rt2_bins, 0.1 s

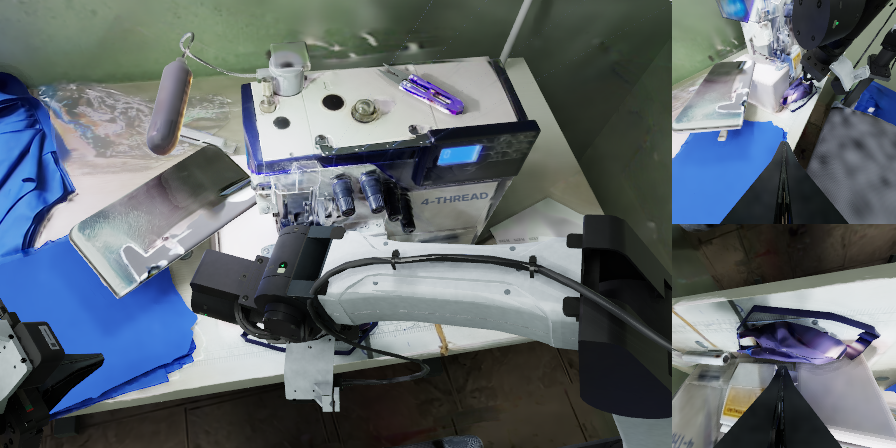R 236 -62 69, 34 -21 -92, 16 97 -16, 0. L 183 185 151, 44 -77 -47, -87 -50 0, 0. Camera -16 11 709, 50 -15 -85, -17 -98 8

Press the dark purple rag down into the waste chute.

0 128 128 128 128 128 128 255 128 128 128 128 128 128 255
